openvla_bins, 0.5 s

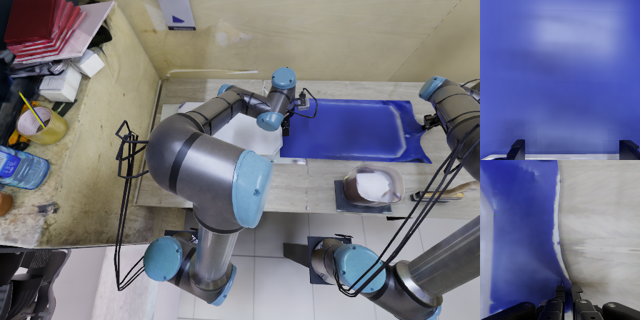R 808 -141 945, 2 34 94, 100 -1 -2, 9. L 198 -150 960, 20 34 92, -2 94 -34, 88. Camera 892, -3 -34 -94

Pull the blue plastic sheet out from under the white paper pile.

149 128 127 128 128 128 0 126 125 120 128 128 128 255
